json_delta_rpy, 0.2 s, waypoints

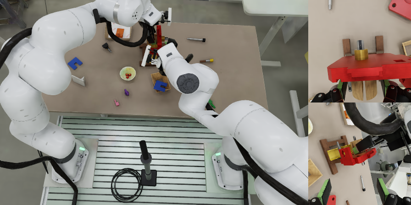R 384 -47 235, 76 21 -62, 65 -23 72, 88. L 532 3 150, 2 -26 -96, -100 -7 0, 68. Camera -204 -17 1076, 38 0 -92, 4 -100 1

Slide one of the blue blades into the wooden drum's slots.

{"right": {"position": {"x": -0.1, "y": -0.1, "z": 0.0}, "rotation": {"roll": 0.0, "pitch": 0.0, "yaw": -0.1}}, "left": {"position": {"x": -0.3, "y": 9.4, "z": 24.5}, "rotation": {"roll": 0.0, "pitch": 0.0, "yaw": 0.3}}}
